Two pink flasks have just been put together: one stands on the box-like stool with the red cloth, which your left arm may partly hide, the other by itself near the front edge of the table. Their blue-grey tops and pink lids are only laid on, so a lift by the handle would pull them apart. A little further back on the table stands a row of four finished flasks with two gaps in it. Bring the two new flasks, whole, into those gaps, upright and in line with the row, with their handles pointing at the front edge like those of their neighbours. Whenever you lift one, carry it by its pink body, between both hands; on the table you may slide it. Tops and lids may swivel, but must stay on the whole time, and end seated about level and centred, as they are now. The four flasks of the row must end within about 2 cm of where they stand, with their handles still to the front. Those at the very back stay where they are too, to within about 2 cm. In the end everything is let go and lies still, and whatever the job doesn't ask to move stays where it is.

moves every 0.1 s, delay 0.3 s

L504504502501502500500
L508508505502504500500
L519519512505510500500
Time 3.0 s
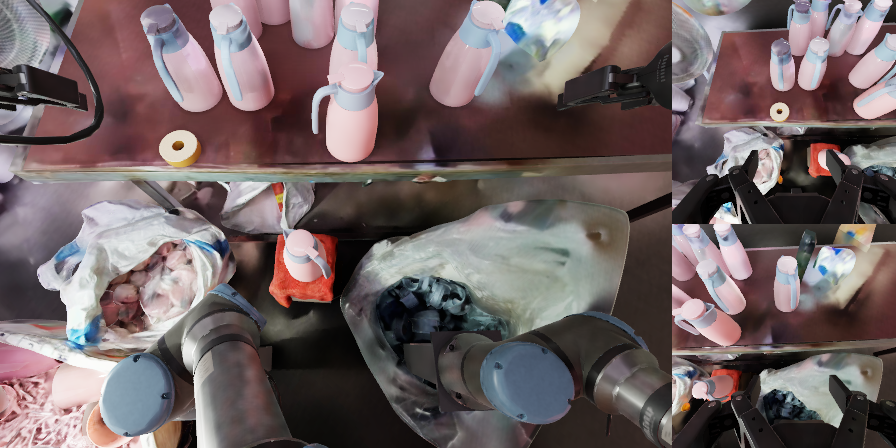C570 R590589328500589546600499501087 L406585322497588548600502503087

L528526517507514499500
L539538523510520498493
L545543526512523497493
L549547528513525497490
L550547527512525496500
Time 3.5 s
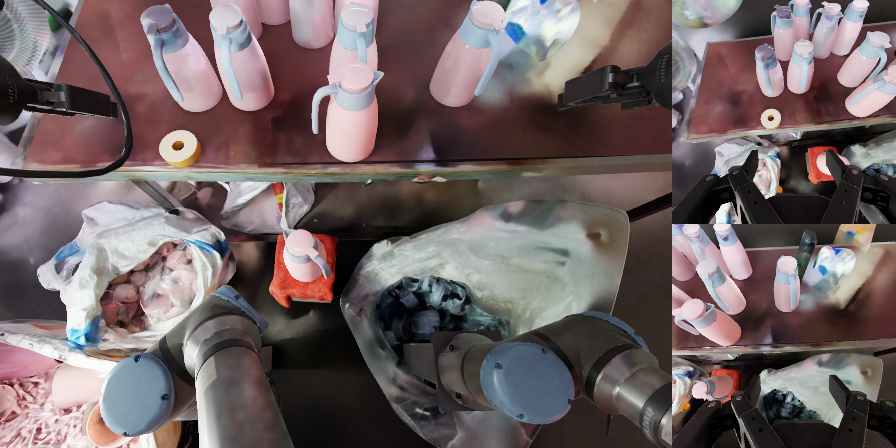C570 R590589328500589546600499501087 L413592326505584554599501489087

L549547527511525495493
L549548527511526494500
L549548528510526492493
L550548528510525492500
L550548527509525491493
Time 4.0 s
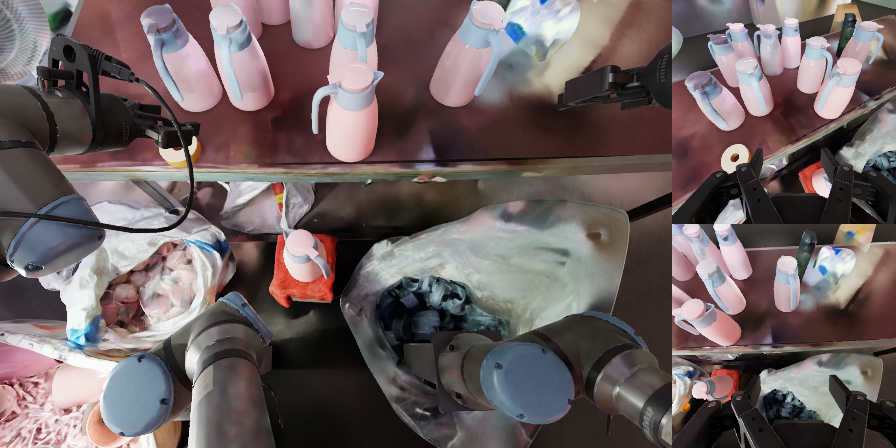C570 R590589328500589546600499501087 L437616340536570561586501449073

L550548526509525491500
L549548526507525490493
L549548526506525489500
L547543528505522490495
L545540530504518492500
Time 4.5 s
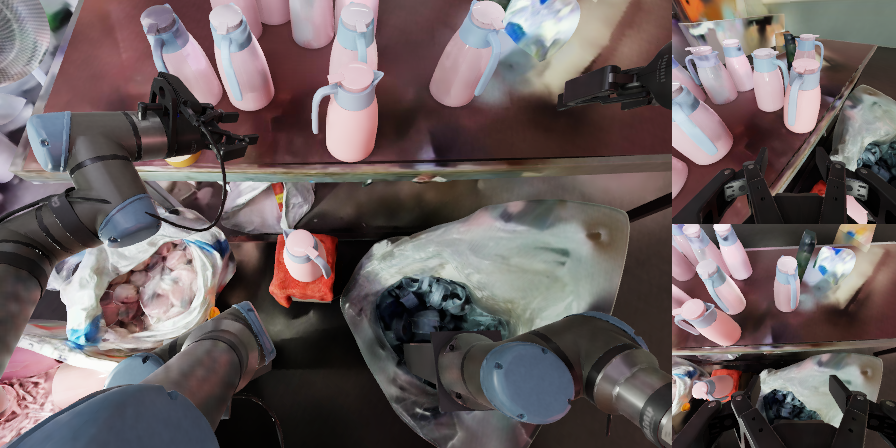C570 R590589328500589546600499501087 L457636352565556551562501421066

L539532530503512495500
L534528530502508496500
L523517523501503498500
L516511516
L507504507
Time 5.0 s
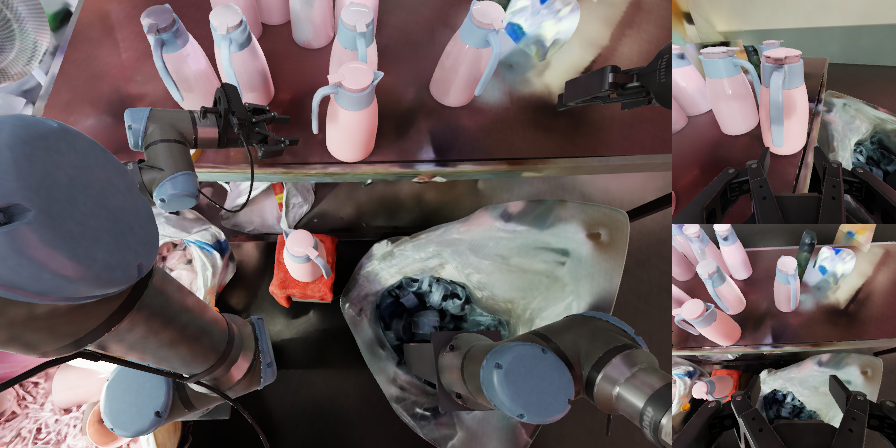C570 R590589328500589546600499501087 L477654365584544533536500407061

L503503503
hold
hold
hold
L504502502499501500500
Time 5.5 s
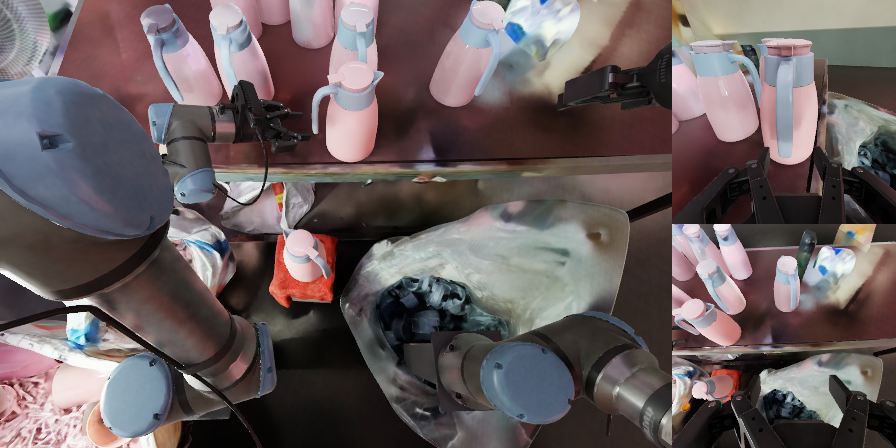C570 R590589328500589546600499501087 L483658370585542532535500406061

L507503504
L518504508499502500500
L525505511
L531504513
L531502511
L527500508
L523500505
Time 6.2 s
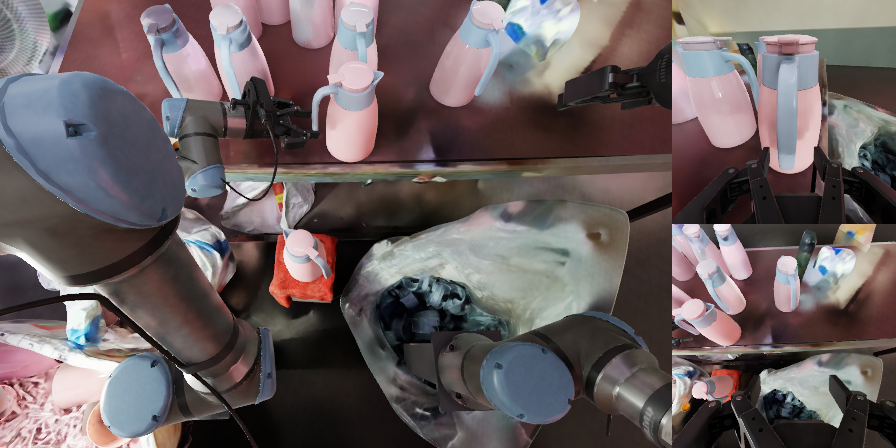C570 R590589328500589546600499501087 L491659374585543530533499406061

L527500501500496500500
L535500497500491500500
L543501496500482500500
L546501498500476500500
L547501503500473499500
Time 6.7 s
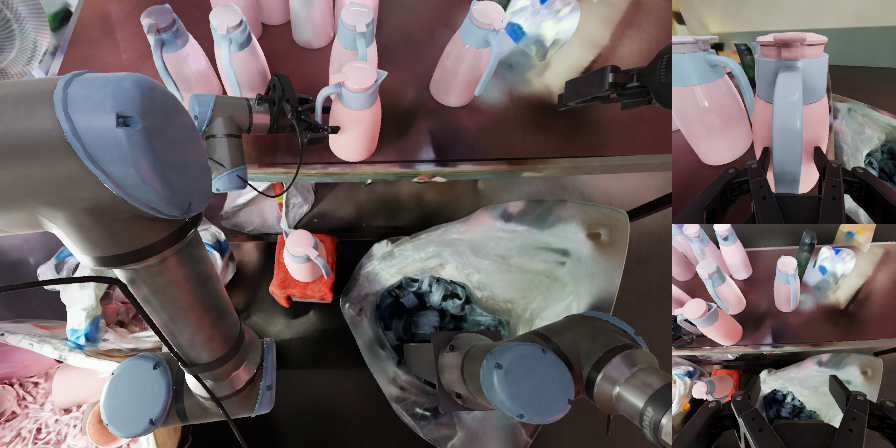C570 R590589328500589546600499501087 L504659376584543534538500407061

L547501506499473499500
L545501512500473500500
L544500515500472500500
L541500521500472500500
L540500523500473499500
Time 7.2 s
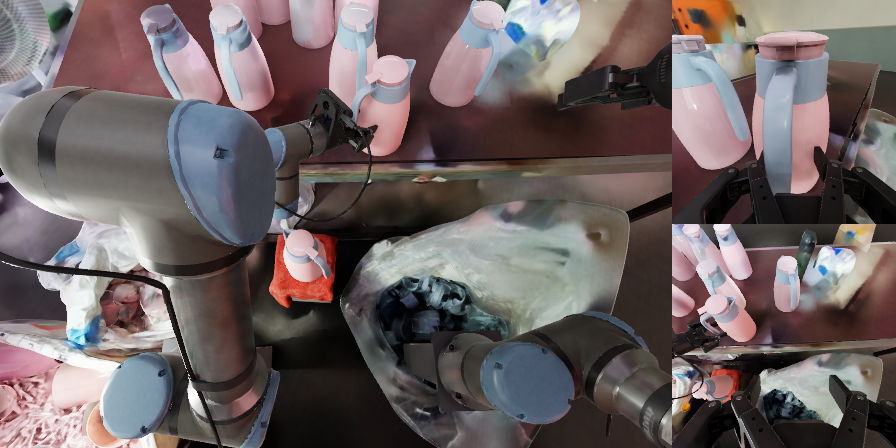C570 R590589328500589546600499501087 L525660378563543564571500430061

L536500528500473500500
L534501530500473500500
L529501534499472500500
L527501536500473500500
L522501539500473500500
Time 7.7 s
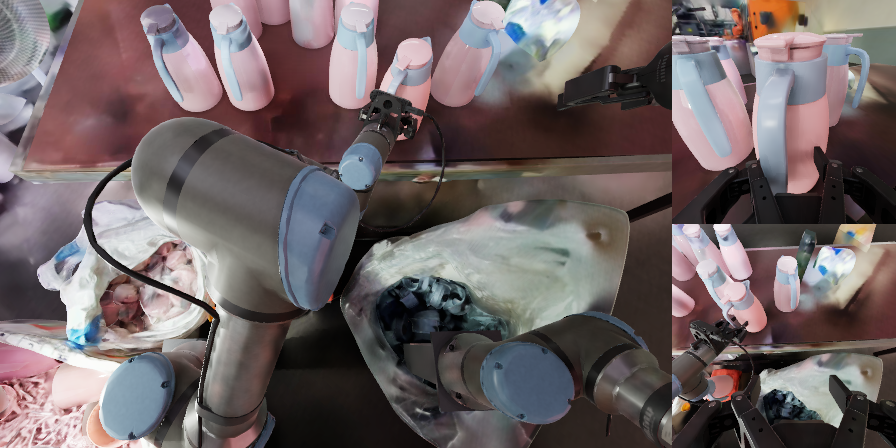C570 R590589328500589546600499501087 L541659389533542584593500463061

L519501540500473500500
L513502538500476500500
L510502534500480500500
L505502524500488500500
L503501516500493500500
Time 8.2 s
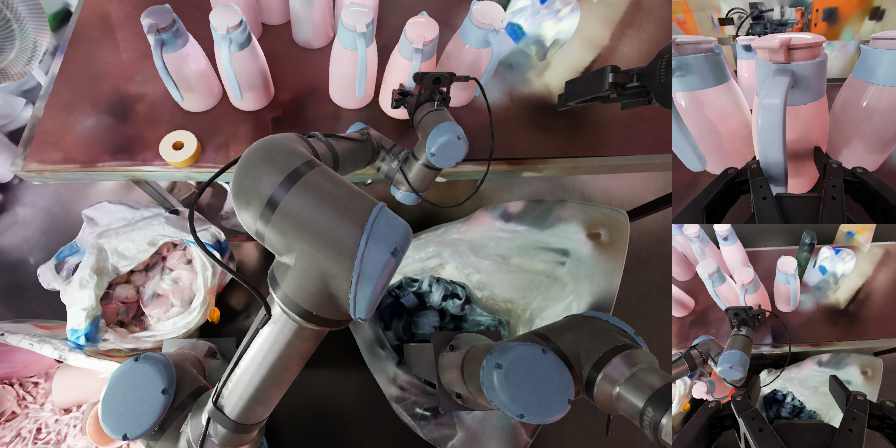C570 R590589328500589546600499501087 L552659408491543590599500510061

L501501507
L500501504
L500501500
hold
L499501495499501500500
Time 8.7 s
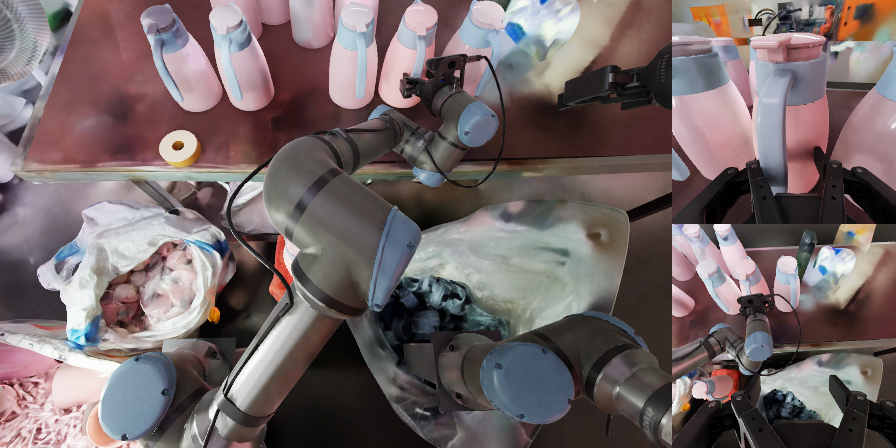C570 R590589328500589546600499501087 L553659415480542588598500522061

L498501490499503500500
L497500476498508499500
L496498466498512499500
L490499451496517499500
L484499445495520500500
L467503449494521500500
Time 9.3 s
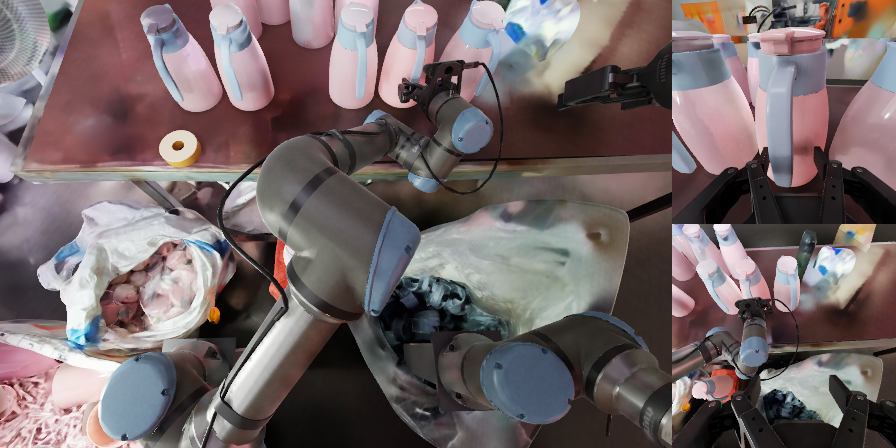C570 R590589328500589546600499501087 L552660407488545589599500514061

L455505458493521500500
R496505499501498500500 L445509465492521501500
R493511499501495500500 L445508465492522501500
R482525497503489500500 L444509466494521502500
R475536495503485501500 L444509466495521502500
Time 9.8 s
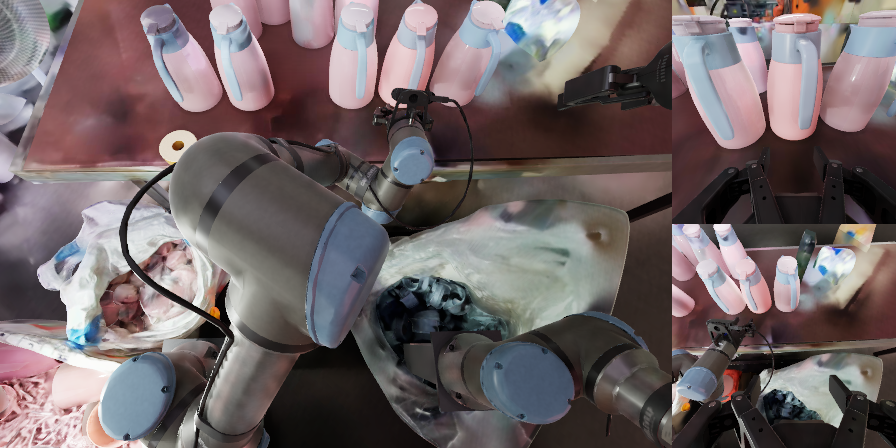C570 R590590328500589547600499501087 L537663386516554583598500481061

R464550492505479501494 L444509467497521502500
R460556492506476502494 L443509467498521500500
R456561492506473502492 L443509466500521500500
R457561492506473503500 L444509466501521500500
R457561491506473503495 L444508466501521500500
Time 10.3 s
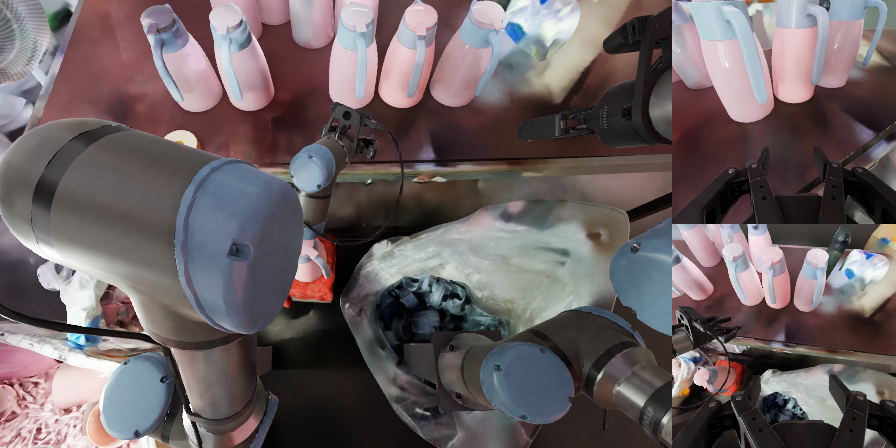C570 R577607326487585550596499527081 L511668370541561568586500449061

R457562490506474503500 L444509466500521499500
R456562490505474503494 L443509465500521499500
R456562491504474504500 L444510466501521499500
R456562491504473505494 L444512466501521499500
R457563490503473505500 L445515466501521499500
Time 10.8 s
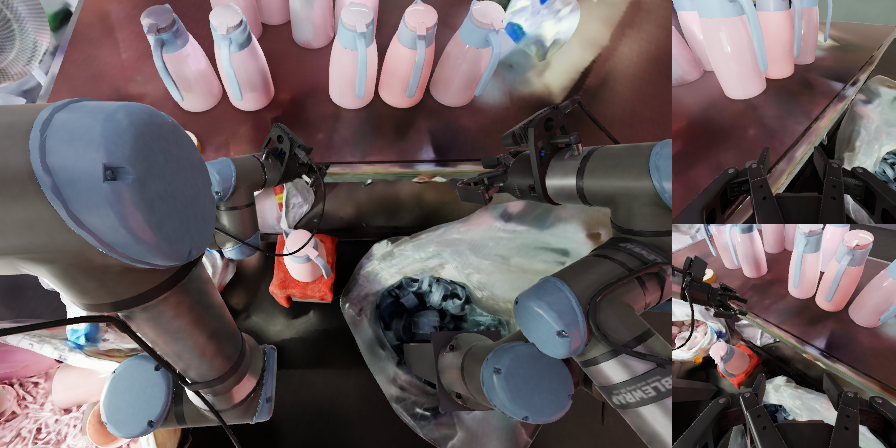C570 R557636322462579547577499564076 L485673354562561550564499423061

R458563489503474505494 L447520465501520499500
R458563489502474505500 L450525465502519499500
R458563490502474506494 L455533466502518498500
R459564490502475506500 L458538466502517497500
R462566491501477505500 L466547468501515496500
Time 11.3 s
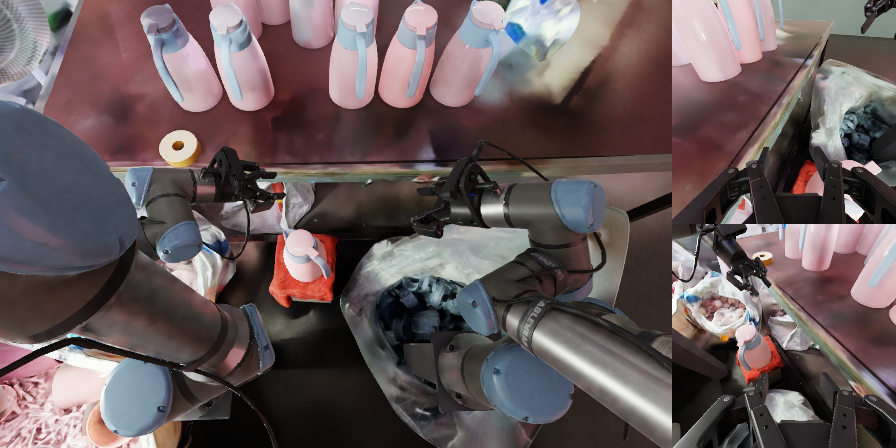C570 R538664317438573530544500590067 L461682337576559528536499407061

R464567491501479504500 L472552470501513496500
R467568493500482504500 L482559474500509496500
R470569493500485504500 L487561476500507496500
R475572495500489503500 L495564479500505495500
R479573495500491502500 L498564481501504495500
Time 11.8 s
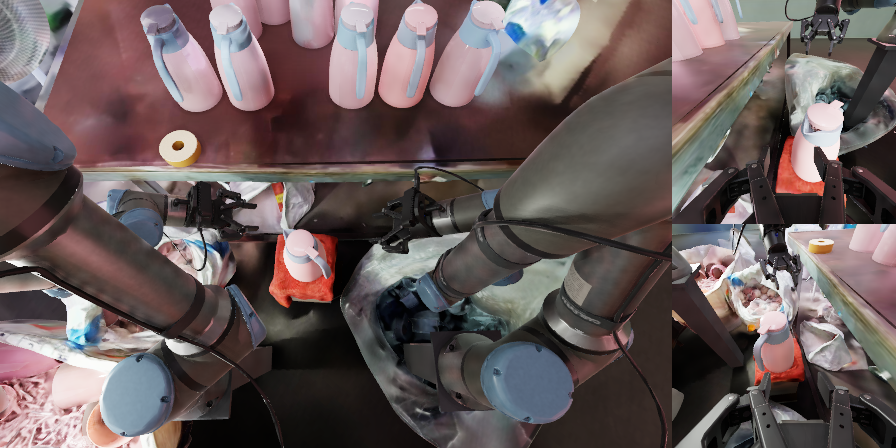C570 R522691314427567509512500599064 L447700324583555512515500401061

R484574497500495501500 L501565483501503495500
R487574498500497501500 L501564483500502495500
R489575499 L504564483500502495500
R489574499 L505562484500502495500
R484564499 L511552488500502497500
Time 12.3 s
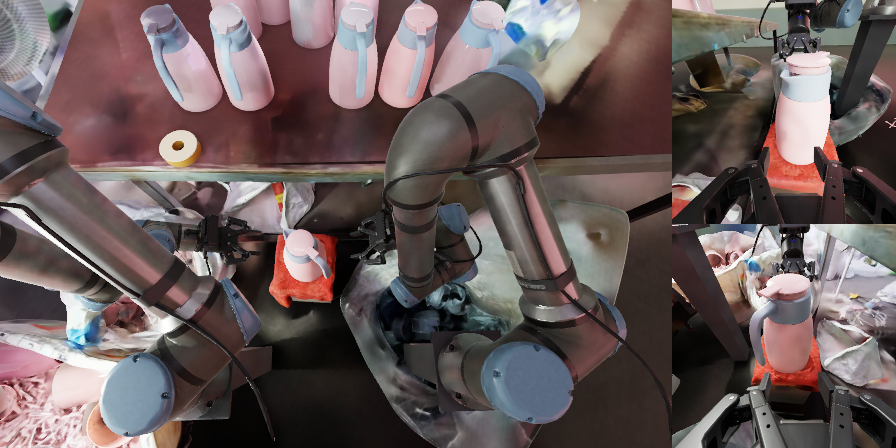C570 R511724312424564498497500600064 L445730315587548506507500400061

R480554498 L515543492500502498500
R481535499 L516527497
R486522499 L513517499
R493508500 L507506501
R497504499 L503502500
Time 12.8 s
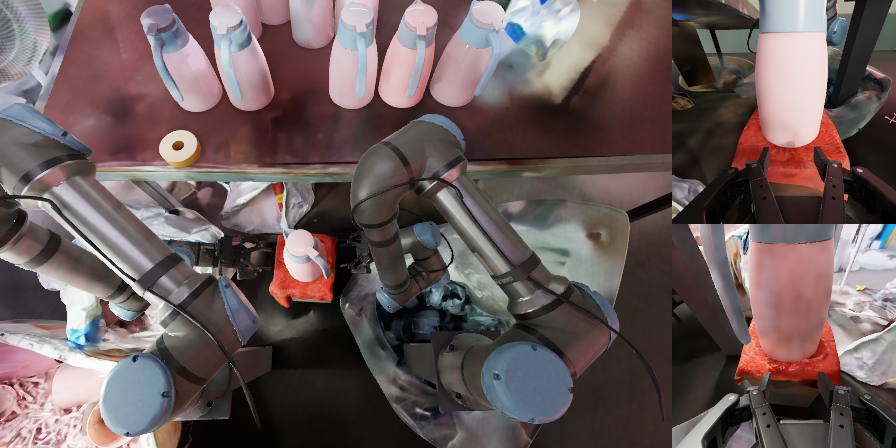C570 R503755311423564497496500600064 L450755309590543503504500400061

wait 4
R497501500 L503501500
R494502500 L506502501
R486505500 L515505501
R480507500 L521506501500500499500
R479507499 L523507500
